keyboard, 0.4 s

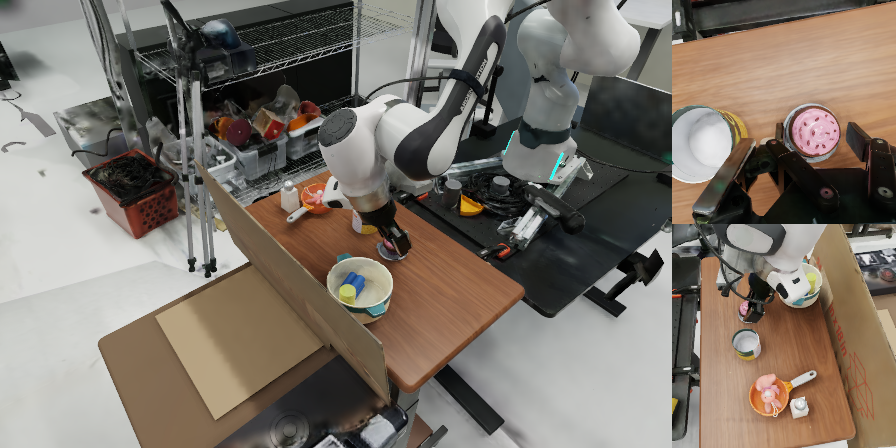R 126 624 656, 36 91 19, 47 0 -88, 67. Camera 655, 0 66 75, 100 0 0

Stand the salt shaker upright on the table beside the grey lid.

> a11 r22 s2 x1
